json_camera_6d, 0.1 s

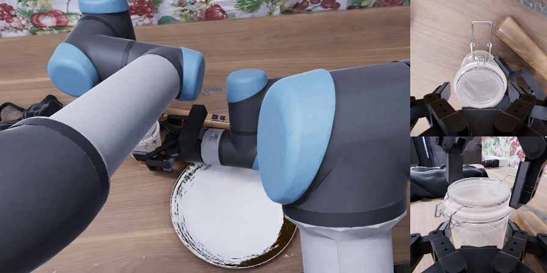R -134 8 919, -90 -8 42, 32 -78 53, 73. L -140 -27 873, 9 68 73, 86 -42 28, 84. Camera 793, 0 -57 -82
{"right": {"position": [-0.134, 0.008, 0.919], "rotation": [-0.291, -0.616, -0.732, 0.315, -0.784, 0.534], "gripper": 0.073}, "left": {"position": [-0.140, -0.027, 0.873], "rotation": [-0.494, -0.608, 0.621, 0.865, -0.417, 0.280], "gripper": 0.084}}

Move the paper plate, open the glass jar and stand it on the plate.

{"right": {"position": [-0.134, 0.008, 0.919], "rotation": [-0.290, -0.616, -0.732, 0.315, -0.784, 0.535], "gripper": 0.050}, "left": {"position": [-0.140, -0.025, 0.876], "rotation": [-0.495, -0.604, 0.624, 0.864, -0.417, 0.281], "gripper": 0.085}}
